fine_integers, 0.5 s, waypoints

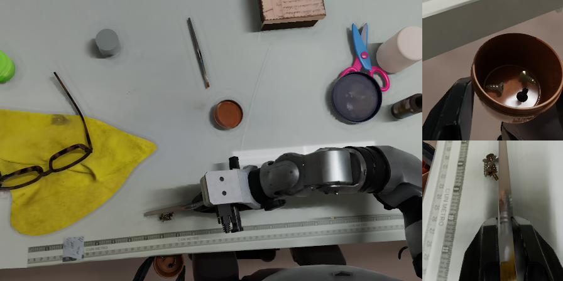R 142 160 12, -24 72 -65, 97 16 -18, 9. L 40 211 -54, 78 -41 -47, -47 -89 0, 48. Camera 150 200 698, 14 -8 -99, 0 -100 9
14207,16048,1241,-15846,-17175,-5217,864,4029,21088,-5397,24280,-5970,14528,4849

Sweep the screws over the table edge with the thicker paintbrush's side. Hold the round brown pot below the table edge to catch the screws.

11439,15617,856,-15138,-17715,-4524,0,4030,21080,-5397,24273,-5971,14526,4081
